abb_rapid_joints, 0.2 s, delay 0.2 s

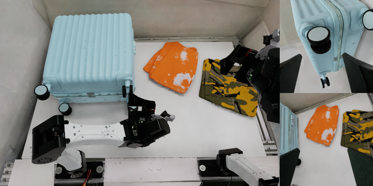R joints 7 54 86 -53 5 22, 255 -279 401, 94 3 -35, -9 -94 -32, 95. L joints -77 85 53 -22 -70 41, 228 76 199, 96 3 -28, -28 7 -96, 82. Camera -180 37 955, 51 1 -86, -1 -100 -1
T_ROB_R: MoveAbsJ [6.6,53.6,85.9,-52.8,4.7,21.8], vmax, fine, tool0;
T_ROB_R: g_MoveTo 95.0;
T_ROB_L: MoveAbsJ [-77.0,85.2,52.8,-22.4,-70.0,41.3], vmax, fine, tool0;
T_ROB_L: g_MoveTo 82.3;

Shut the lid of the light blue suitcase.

T_ROB_L: MoveAbsJ [-77.2,84.1,53.7,-24.6,-72.5,39.7], vmax, fine, tool0;
T_ROB_L: g_MoveTo 83.1;
